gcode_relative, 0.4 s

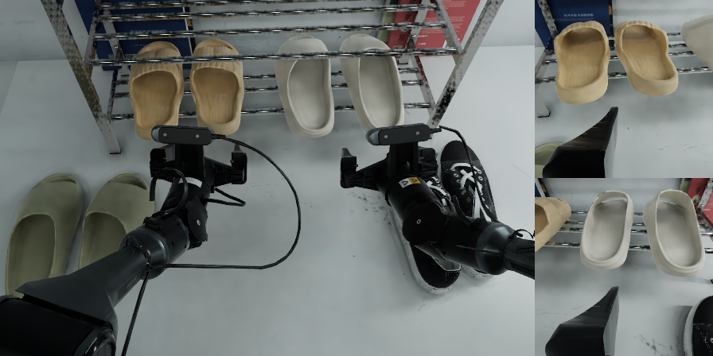R 445 -102 140, 89 7 -46, 9 -100 1, 99. L 462 184 140, 88 -10 -46, -11 -99 0, 99. Camera 4 101 777, 53 -2 -85, -5 -100 0

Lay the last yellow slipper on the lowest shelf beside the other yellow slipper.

T1 G91 G1 X0.0 Y0.0 Z0.0 A0.0 B0.0 C0.0 S99.3
T2 G91 G1 X1.3 Y-0.8 Z-0.2 A0.0 B0.0 C0.0 S99.8
